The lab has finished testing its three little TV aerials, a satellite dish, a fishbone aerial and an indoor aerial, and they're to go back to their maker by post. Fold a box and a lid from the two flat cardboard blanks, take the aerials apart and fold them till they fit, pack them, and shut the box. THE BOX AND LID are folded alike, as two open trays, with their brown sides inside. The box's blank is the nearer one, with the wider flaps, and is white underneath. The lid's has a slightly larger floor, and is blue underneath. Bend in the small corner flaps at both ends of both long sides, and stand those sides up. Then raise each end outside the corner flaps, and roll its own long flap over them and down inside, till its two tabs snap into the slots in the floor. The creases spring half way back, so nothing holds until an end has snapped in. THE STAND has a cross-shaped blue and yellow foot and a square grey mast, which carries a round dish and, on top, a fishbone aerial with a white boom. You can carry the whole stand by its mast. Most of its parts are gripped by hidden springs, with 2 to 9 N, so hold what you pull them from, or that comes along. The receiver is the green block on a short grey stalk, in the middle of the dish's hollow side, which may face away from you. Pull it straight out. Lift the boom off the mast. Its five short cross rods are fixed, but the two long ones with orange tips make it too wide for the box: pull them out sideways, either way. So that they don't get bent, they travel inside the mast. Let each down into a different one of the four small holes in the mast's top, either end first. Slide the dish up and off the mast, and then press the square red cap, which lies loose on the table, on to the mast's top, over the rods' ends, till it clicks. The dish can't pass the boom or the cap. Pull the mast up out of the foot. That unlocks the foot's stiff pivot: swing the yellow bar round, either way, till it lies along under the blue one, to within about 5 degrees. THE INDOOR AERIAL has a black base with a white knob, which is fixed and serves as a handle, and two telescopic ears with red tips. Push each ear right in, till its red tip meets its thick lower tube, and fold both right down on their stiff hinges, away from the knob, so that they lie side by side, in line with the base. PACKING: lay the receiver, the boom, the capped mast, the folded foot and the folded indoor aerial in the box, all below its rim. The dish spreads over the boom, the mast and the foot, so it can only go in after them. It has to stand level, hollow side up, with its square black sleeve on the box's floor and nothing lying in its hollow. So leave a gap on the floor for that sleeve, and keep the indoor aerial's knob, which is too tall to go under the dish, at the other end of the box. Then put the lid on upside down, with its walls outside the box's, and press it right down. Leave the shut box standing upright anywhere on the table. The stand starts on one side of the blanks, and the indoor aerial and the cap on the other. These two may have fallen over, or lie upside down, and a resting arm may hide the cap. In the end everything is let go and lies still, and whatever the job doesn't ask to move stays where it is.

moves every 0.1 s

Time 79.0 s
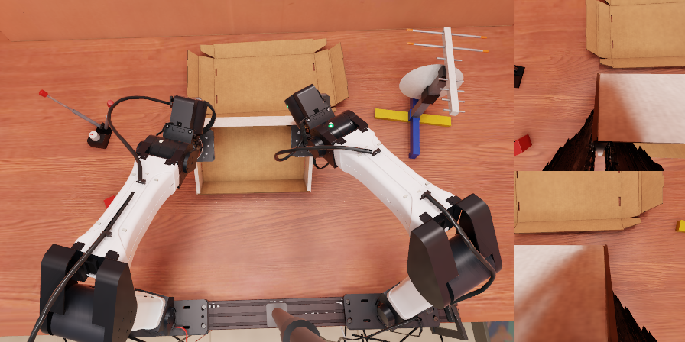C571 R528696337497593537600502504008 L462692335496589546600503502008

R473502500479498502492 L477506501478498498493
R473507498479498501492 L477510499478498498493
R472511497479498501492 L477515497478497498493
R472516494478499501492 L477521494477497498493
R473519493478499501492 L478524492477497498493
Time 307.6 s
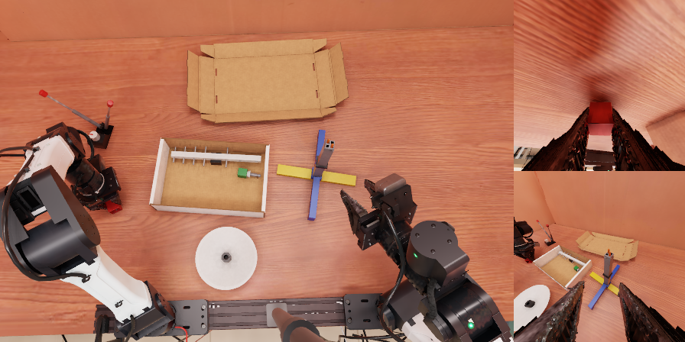C571 R543660299456535582589503546044 L410720305511597480589499545026

R511498505502507498500 L500501499500500501475
R511498505502507498500
R511498505502507498500 L501501498
R511498505502507497500 L501501498
R511498505502507497500 L501501497
R511498505502507498500 L501500497
R511498506502507498500 L501500497
R511498505502507498500 L501501498
R511498505502507497500 L501500498
R511498505502507497500 L501500498
R511498505502507498500 L501501498
R511498506502507498500 L501501498
R510498505502507498500 L501500498
R511498505502507498500 L501500497
R511498506503507497500 L501501498
R511498506502507497500 L501501498
R511498505502507497500 L501501498
R511498505502507498500 L501500497
R511498505502507498500 L501500497
R510498505502507498500 L501501498
R511498506502507498500 L501501498
R511498506502507498500 L501500498
R511498505502507497500 L501500498
R511498506502507498500 L501500498
R511498506502507498500 L501501498
R511498506502507498500 L501501498
R511498506502507497500 L501476499
R511498506502507497500 L502452499
R510498505502506498500 L512436510507506498490
R510498505502506498500 L519428525519512497490
R510498505502506498500 L538435528526520491490
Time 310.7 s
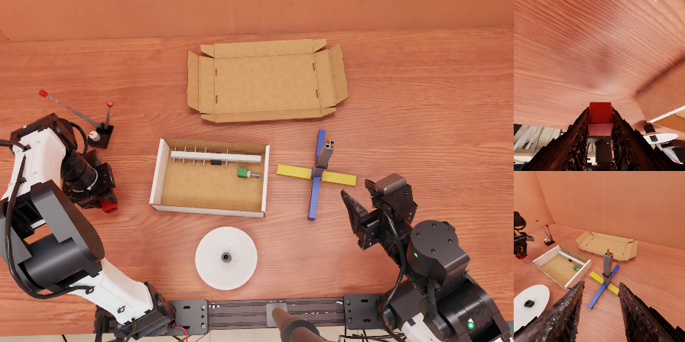C571 R543660299456535583589503546044 L414704303514597479592495539026

R509498504502506498500 L556446528529526484490
R508498504502506498500 L565452526530529480490
R508498504502506498500 L571455521529531478490
R509498505502506498500 L573456517528532477490
R508498504502505498500 L574457515527532477490
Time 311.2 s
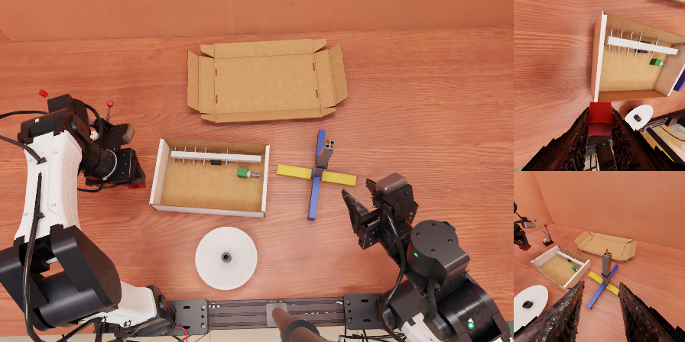C571 R544660299457535583589502545044 L436688312531595504595469498026

R508498504502505498500 L573456514527532477490
R508498504502505498500 L573455513528533477490
R507498504502505498500 L572453513529533476490
R507498504502505498500 L572450513530532476490
R508498504502505498500 L571447515532532475490
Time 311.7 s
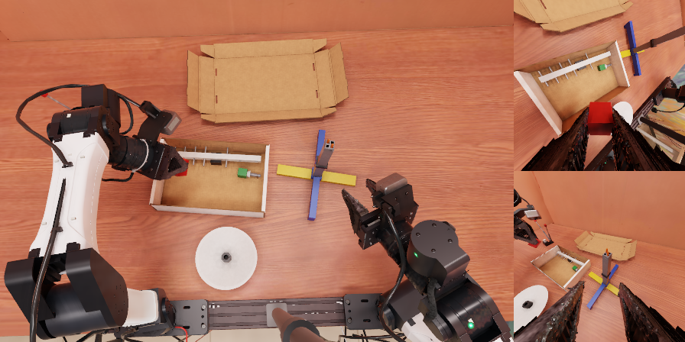C571 R544660299457535583589502545044 L462678317557581511574454452026

R508498504502505498500 L570443515532532475490
R508498504502505498500 L569441514532532474490
R507498504502505498500 L569442513532532473490
R507498504502505498500 L568446512530531472490
R507498504502505498500 L567447510528531472490
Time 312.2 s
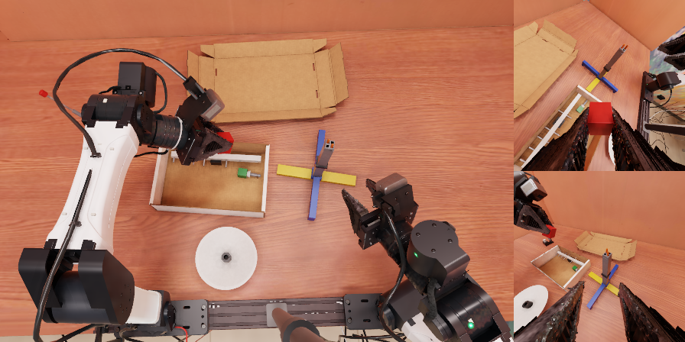C571 R544660299457535583589502545044 L486663324581559509536464414026

R508498504502505498500 L567446507527531471490
R508498504502505498500 L566445506527531470490
R508498504502505498500 L564450502526530470490
R507498504502505498500 L563454499525530469490
R507498504502505499500 L566467492517522477490
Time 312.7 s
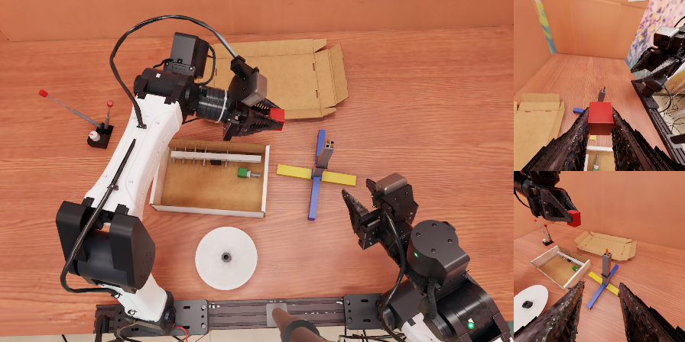C571 R544660299457535583589502545044 L512652331595531492494494400026

R508498504502505499500 L570478487509513484490
R508498504502505498500 L565494478497507492490
R507498504502505498500 L558511473486503498490
R507498504502505498500 L534519482487500501490
R507498504502505499500 L516525489488499502490
